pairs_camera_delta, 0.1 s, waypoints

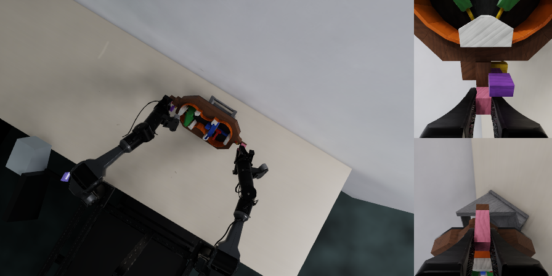R 150 52 1154, -5 -77 64, -36 61 71, 16. L -171 -160 1171, 32 -63 71, -36 61 70, 16. Camera 1314, -1 -8 -100

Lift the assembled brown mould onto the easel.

R: position x=+20 y=-24 z=-30 rotation rx=+3.9 ry=+2.5 rz=-0.3 grip=-16 | L: position x=+24 y=-24 z=-33 rotation rx=+3.1 ry=+3.3 rz=+0.6 grip=-16
